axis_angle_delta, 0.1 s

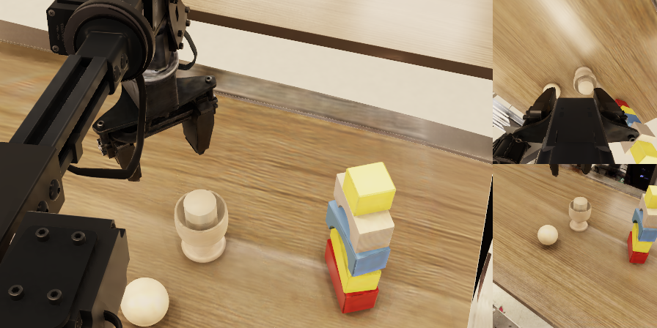R 328 69 137, -1 0 -100, 75 -66 -1, 49. Camera -3 -113 589, 59 19 -79, 31 -95 0

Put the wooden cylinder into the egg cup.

done
